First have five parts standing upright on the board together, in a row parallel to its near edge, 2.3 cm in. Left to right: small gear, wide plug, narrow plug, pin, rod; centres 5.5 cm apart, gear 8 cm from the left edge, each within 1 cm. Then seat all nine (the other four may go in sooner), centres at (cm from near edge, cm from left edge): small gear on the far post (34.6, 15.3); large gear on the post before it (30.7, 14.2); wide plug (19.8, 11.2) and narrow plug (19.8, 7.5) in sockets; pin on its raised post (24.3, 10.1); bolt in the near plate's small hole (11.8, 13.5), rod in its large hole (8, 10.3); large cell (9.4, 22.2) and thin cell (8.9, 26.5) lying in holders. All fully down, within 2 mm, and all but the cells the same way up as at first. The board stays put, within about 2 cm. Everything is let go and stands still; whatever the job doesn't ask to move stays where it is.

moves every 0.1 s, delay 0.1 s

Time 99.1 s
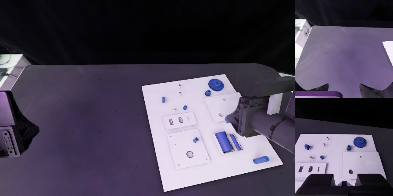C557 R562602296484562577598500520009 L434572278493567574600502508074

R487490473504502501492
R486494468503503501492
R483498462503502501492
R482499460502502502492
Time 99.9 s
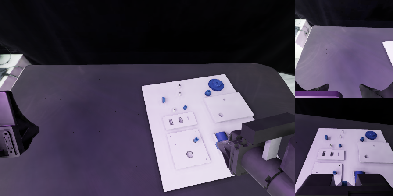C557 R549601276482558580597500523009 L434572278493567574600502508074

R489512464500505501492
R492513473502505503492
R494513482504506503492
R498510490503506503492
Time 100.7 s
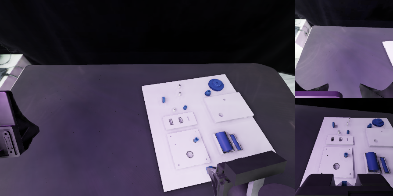C557 R543611264484560578598500520009 L434572278493567574600502508074

R500504504502502502492
R500503504502502502492
R499502504503501502492
R499501504503501502492
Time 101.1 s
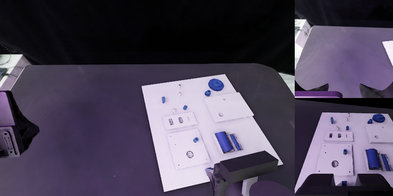C557 R544614264485562577598499520009 L434572278493567574600502508074

R499499504504501502492
R499496505504501502492
R499495505505501503492
R499494505505502503492
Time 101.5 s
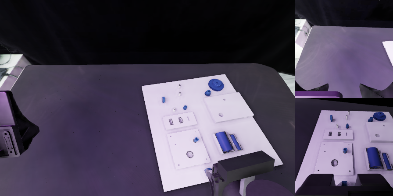C557 R544615264485563576598499520009 L434572278493567574600502508074

R499494505505501503492
R499494504505501503492
R499495504504501503492
R499495504504501503492
R499495504504501503492
R498495504504501503492
R498494504504501503492
R499494504504501503492
R499494504505501503492
R499497504503501502492
R499499503
R500502502501501501492
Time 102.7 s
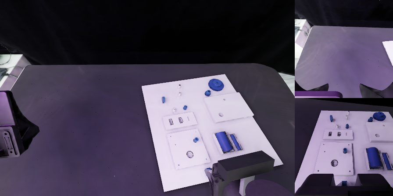C557 R544616264486564576598499520009 L434572278493567574600502508074

R500502502
R500503502501501501492
R500503502501501500492
R500501502
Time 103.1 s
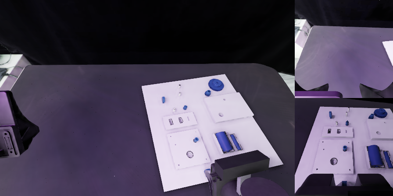C557 R544617264486565575598498520009 L434572278493567574600502508074

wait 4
R501501499
R501501499
hold
hold
hold
R501501499
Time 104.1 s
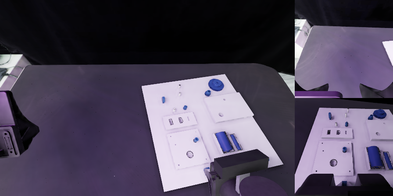C557 R544617264487564575598498519009 L434572278493567574600502508074

R501501499
R501501498
R501501498
R501501499
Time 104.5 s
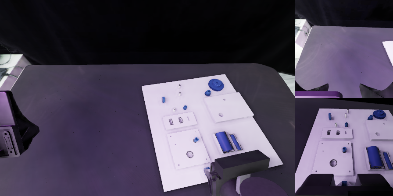C557 R544617264487564576598498519009 L434572278493567574600502508074

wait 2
R500500499
R500498500500500501492
R500498500500500501517
R500498499500500501517
R499498499500499501516
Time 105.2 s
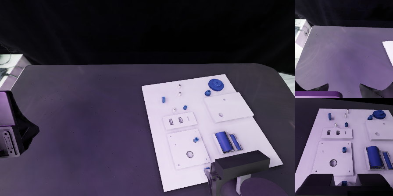C557 R544618264487564576598498518028 L434572278493567574600502508074

R499497500
R498496501
R498496501
R498495501
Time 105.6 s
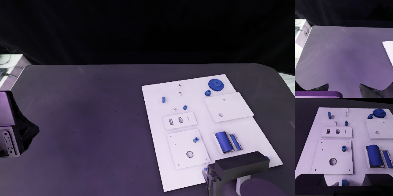C557 R544618264487564576598498518025 L434572278493567574600502508074

R498495502
R497483503502499502500
R497472503503500502500
R498465505503498502500
R497459510503497502500
R499464525503498502500
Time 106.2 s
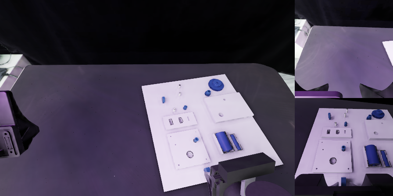C557 R545614263487564576598498518025 L434572278493567574600502508074

R503471537
R502479536501498500500
R501480541502497501505
R499474548506496503505
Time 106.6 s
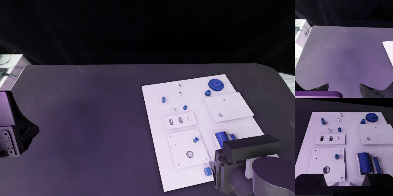C557 R549613269492569572599497515026 L434572278493567574600502508074

R501468556509497504500
R501467561511497504500
R501469562511497503500
R502471561510497503500
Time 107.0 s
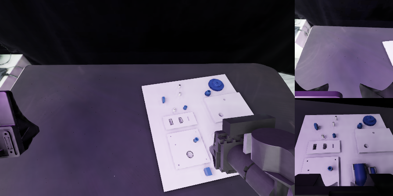C557 R552611282493569572599498512030 L434572278493567574600502508074

R503472562510497503507
R505472562510498503507
R505473560510498502500
R507477560508498502500
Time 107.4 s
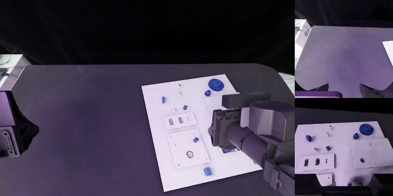C557 R555610295494569573600498509037 L434572278493567574600502508074

R509481560506498502500
R508483552505498501500
R508484551506498501500
R508484551506498501500
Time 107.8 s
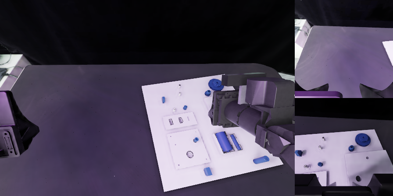C557 R558609309496568573600499507037 L434572278493567574600502508074

R509485552505499502500
R511487554505499501500
R511489553504499501500
R509492546503499501500
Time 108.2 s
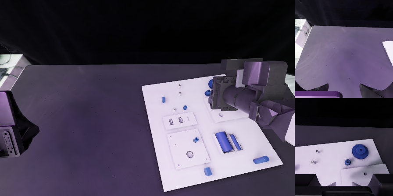C557 R561609323497566575600499505037 L434572278493567574600502508074

R508495541504499501500
R507496535504498501500
R507496533505498501500
R505498525505498501500
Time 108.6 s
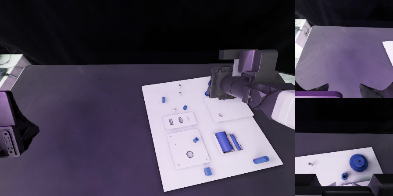C557 R562611332498566575600499503037 L434572278493567574600502508074

R503499517504498502500
R501498514504498502500
R501498513504499502500
R501500512504499502500
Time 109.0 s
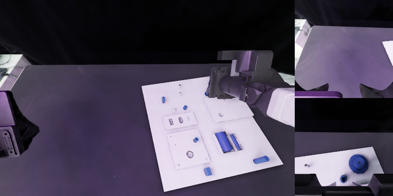C557 R563613332498567574600500503037 L434572278493567574600502508074

R501502511504499503500
R501503510504499503500
R499503509503499502500
R496502509503499500500
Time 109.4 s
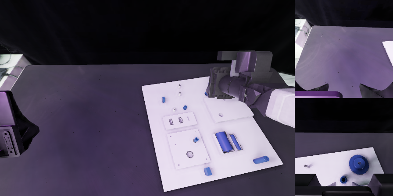C557 R563614333498566575600500503037 L434572278493567574600502508074

R496501510
R497500510503499500500
R498500509
R498500509
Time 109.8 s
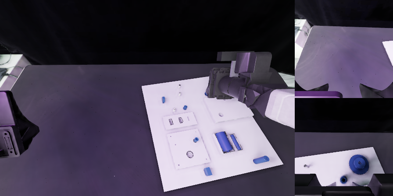C557 R563614333498566575600500503037 L434572278493567574600502508074

R498500509
R498500509
R498500509
R498500509
R498499508
R498497507
R498494507
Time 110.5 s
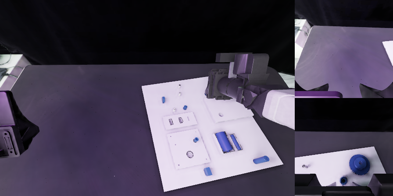C557 R563616334498566575600500503037 L434572278493567574600502508074

R498493506
R499494505
R498495504
R498495504
R499495504
R499495504
R498495504
R499495504
R499495504
R498495504
R499495504
R499495504
R498492509503500501500
R498489514504500501500
R498492515504500500500
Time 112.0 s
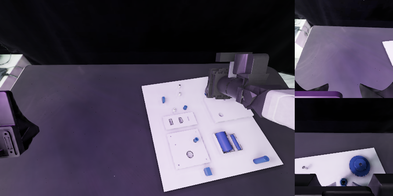C557 R563616334498565576600500503037 L434572278493567574600502508074

R498494515503500500500
R498495513503500500500
R499495511503500500500
R499495508
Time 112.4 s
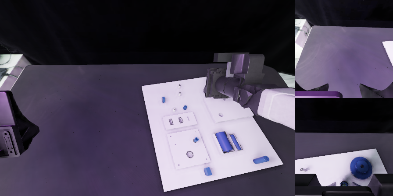C557 R562618336498566575600500503037 L434572278493567574600502508074

R500494506502500500500
R500496503
R500499501500500500500
R500501499
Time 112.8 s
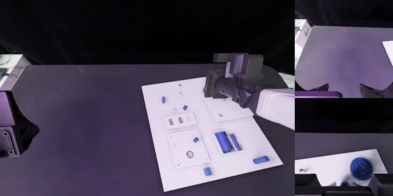C557 R562617337498565576600500503037 L434572278493567574600502508074

R500502499
R500502499
R500502498
R500502498
R500503498
R500503498
R500503498
R500503497
R500503498
R500503497
R500503497
R500503498
R500503497
R500503497499500500464
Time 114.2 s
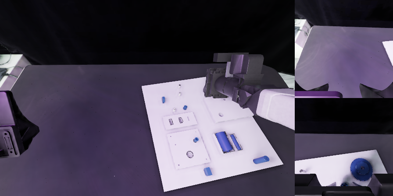C557 R562617337498565576600500503037 L434572278493567574600502508074

R500503497499500500464
R500503497499500500478
R500503497499500500489
R500502498499500500489
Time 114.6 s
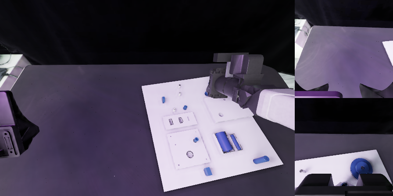C557 R562617337498564576600500503012 L434572278493567574600502508074

R500502497498500500489
R500502497
R500502497
R500503497
R500502497
R500502497
R500502497
R500502497
R500502497
R500503497
R500502497
R500502498
R500502498
R500502497
R500478500502500500490
R500453502505500501490
R494453490503496500490
R489453479502492500490
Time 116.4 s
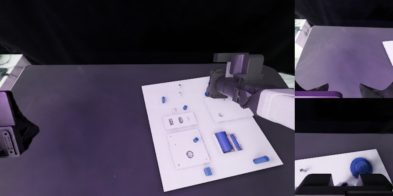C557 R562616335498566575600500503012 L434572278493567574600502508074

R483451473506490500490
R478458466508488500490
R480470469506489500490
R480476470506489500490
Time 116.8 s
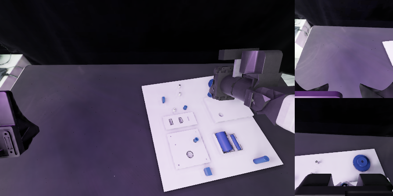C557 R558607325492564576599500510012 L434572278493567574600502508074

R481476471507489500490
R480475467507489501490
R478472468509489501490
R478471469510489501490
